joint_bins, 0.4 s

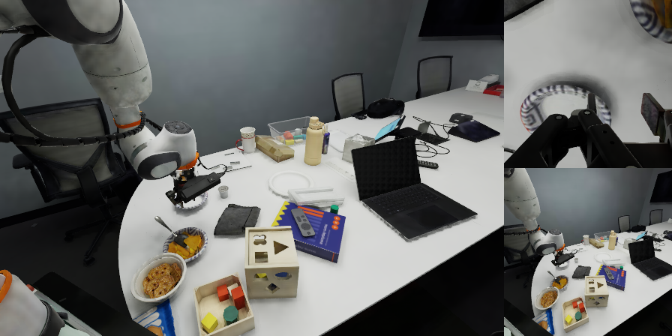R joints -18 29 27 -139 29 176 -94, 506 105 118, 15 27 -95, -93 37 -4, 48. Camera 23 -415 646, 77 38 -51, 42 -91 -5

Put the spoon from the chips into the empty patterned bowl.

188 116 81 116 97 119 166 121
